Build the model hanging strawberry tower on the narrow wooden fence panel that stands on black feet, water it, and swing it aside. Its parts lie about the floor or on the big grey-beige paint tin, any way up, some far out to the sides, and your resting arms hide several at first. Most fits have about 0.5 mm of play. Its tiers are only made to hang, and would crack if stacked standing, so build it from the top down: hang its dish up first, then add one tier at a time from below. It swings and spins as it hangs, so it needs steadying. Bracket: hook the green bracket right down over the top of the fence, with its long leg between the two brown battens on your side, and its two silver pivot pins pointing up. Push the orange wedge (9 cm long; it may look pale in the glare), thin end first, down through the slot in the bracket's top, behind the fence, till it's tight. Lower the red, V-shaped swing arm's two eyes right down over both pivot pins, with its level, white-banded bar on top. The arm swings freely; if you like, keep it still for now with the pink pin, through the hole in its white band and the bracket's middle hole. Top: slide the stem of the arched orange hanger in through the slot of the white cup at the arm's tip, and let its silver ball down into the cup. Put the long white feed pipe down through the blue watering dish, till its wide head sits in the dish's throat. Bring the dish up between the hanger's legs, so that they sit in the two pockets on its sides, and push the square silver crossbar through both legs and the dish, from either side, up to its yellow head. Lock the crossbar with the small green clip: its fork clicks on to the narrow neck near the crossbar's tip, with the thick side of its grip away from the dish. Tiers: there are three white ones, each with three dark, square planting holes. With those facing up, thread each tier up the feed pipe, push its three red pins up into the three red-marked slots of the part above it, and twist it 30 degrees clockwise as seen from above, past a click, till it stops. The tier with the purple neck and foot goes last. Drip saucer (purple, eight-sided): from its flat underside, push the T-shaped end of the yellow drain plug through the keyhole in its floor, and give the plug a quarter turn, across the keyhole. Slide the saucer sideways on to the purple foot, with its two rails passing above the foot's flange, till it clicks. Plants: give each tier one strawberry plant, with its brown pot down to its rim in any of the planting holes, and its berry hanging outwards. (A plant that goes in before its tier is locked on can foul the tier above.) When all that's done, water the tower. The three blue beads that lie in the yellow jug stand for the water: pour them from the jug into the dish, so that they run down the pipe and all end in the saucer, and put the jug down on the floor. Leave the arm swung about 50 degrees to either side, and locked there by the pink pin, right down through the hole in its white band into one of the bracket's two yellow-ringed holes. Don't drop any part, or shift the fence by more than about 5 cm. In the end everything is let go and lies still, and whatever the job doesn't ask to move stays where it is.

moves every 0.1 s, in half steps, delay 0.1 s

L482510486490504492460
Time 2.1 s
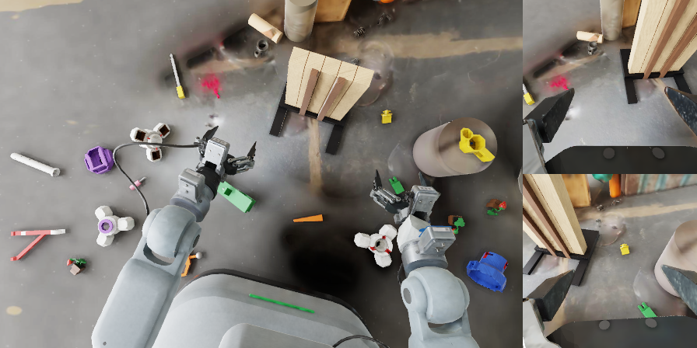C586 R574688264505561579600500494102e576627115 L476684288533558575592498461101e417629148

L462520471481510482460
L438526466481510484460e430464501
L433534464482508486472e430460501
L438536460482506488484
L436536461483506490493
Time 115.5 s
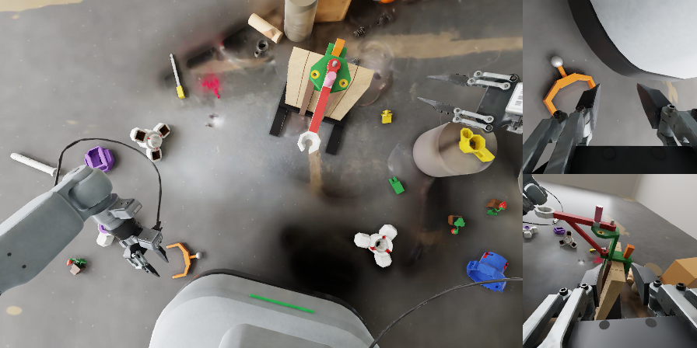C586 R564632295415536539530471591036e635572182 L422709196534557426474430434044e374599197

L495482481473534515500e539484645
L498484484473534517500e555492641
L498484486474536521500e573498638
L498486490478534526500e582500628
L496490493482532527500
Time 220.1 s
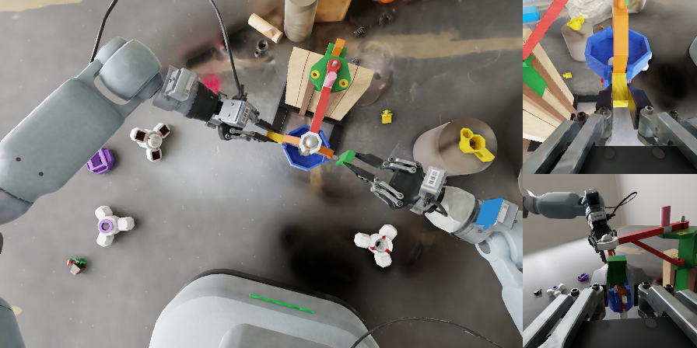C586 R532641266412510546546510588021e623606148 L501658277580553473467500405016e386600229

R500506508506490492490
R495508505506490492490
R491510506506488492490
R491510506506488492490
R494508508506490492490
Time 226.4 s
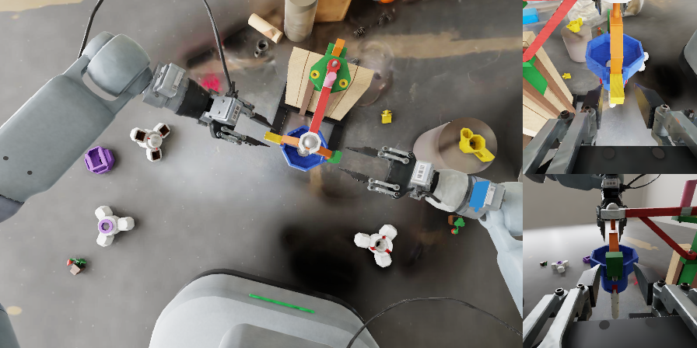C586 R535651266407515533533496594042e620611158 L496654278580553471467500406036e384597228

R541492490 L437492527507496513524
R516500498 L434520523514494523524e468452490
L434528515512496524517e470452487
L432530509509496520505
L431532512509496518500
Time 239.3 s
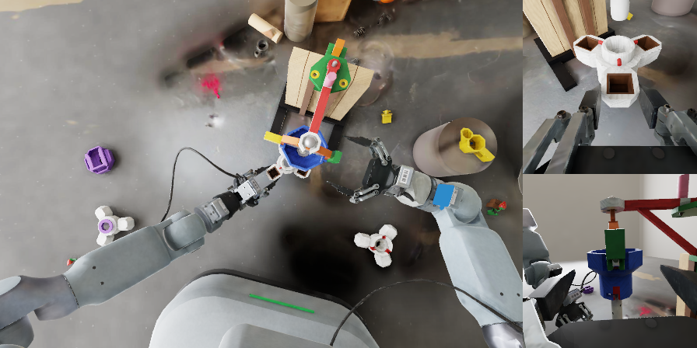C586 R528659268408481533534498594101e601629166 L499716265569551551557505418040e387618194

L521488509499492496490
L515492511499492496490
L517492510499492496490
L518492508499494496490
L517490508500494498490
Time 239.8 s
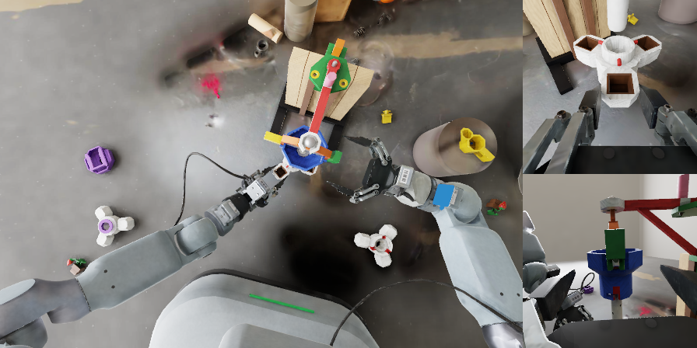C586 R528659268408481533534498594101e601629166 L504715266566550556564502423040e390622191

L510492508e509508487
L508492506e506506490
L501494506
L502492508
L501494506
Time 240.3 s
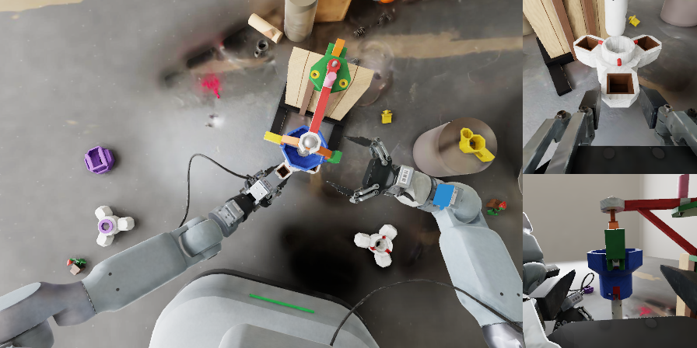C586 R528659268408481533534498594101e601629166 L506715266565550557565501424040e392623190

L501494506
L501492506
L501492506
L503492505
L502494508
L502494508
L501494506
L501494506
R477496506498500499500 L501494506
R454490514 L502494508
R461488508 L502494508
R467492508 L501494506
R470494512 L501494506
R468490510 L501494506
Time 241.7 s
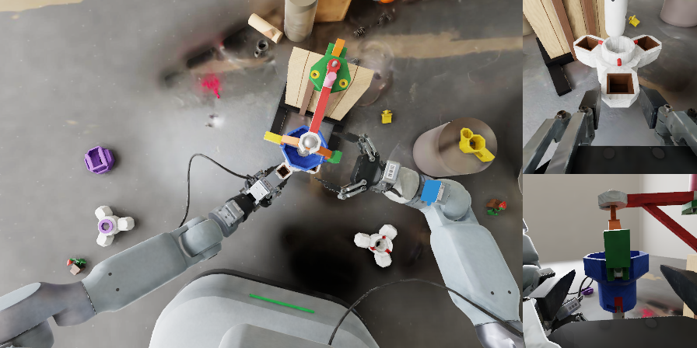C586 R521658270407482533534499594101e600630167 L506715266565550557565501424040e392623190

R473492509 L501494506
R480494509e482512501 L501494506
R482494509e482512501 L501496504
R487494507
R489498505
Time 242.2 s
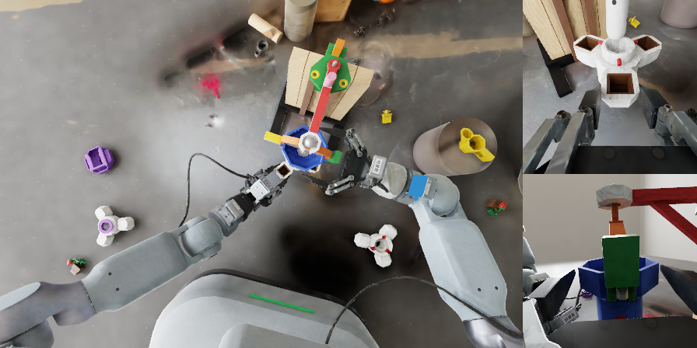C586 R514657272407482533534499594101e596632168 L506714267565550557566501424040e392623190

R487496505
R489496505
R492498502
R494500501
R497500503500500500460
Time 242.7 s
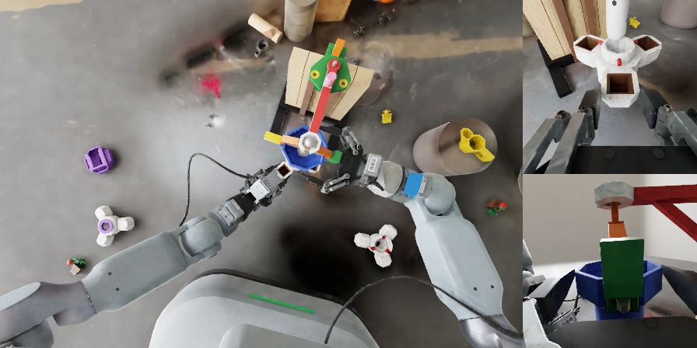C586 R512656273407482533534499594101e595632168 L506714267565550557566501424040e392623190

R499498502500500500460e491506498
R500500502500500500460e493504498
R500500502500500500460
R500500500500500500460
R500500502500500500460
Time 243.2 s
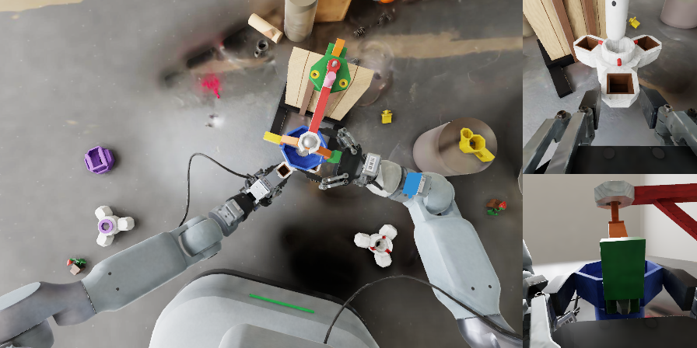C586 R512656273407482533534499594088e594633168 L506714267565550557566501424040e392623190

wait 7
L497490505501500498490
L494482508
L495476505
L501474498
L503474495
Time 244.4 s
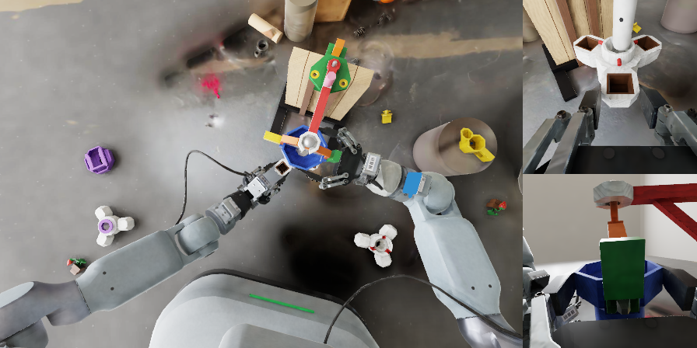C586 R512656273407482533534499594088e594633168 L505711268566549558565501424040e390622190

L501474496
L500484498
L501494498
hold
L499504496
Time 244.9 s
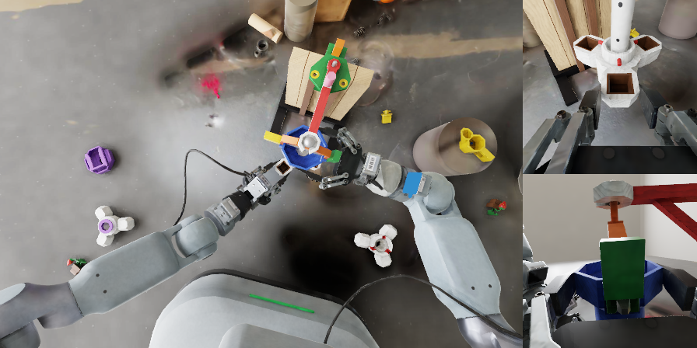C586 R512656273407482533534499594088e594633168 L506706268566548558565501424040e388620190

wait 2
L500468498
L500436498
L504414499
L508412498
L505412497
L505412497
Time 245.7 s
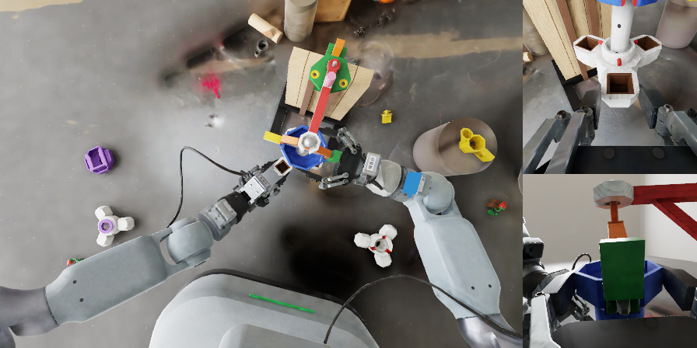C586 R512656273407482533534499594088e594633168 L505691267565550557566501425040e382613191

L506444499e487484491
L506478499e498498490
hold
hold
hold
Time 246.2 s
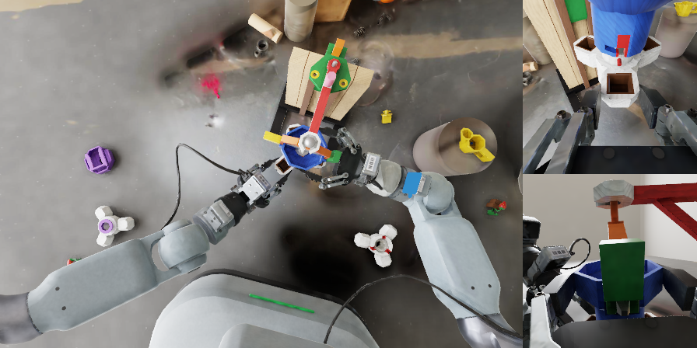C586 R512656273407482533533499594088e594633168 L505682267566549558566501424040e379610190

L502496500502500500490
L502490501504498499490
L502486501
L504484499
L502484500
L500484500
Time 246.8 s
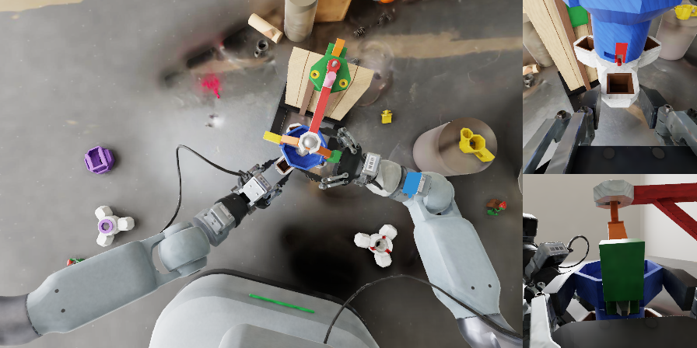C586 R512656273407482533533499594088e594633168 L506680267565548559566502425040e379610190

L500484500
L500486500
L500490500
L500494502
L501494504
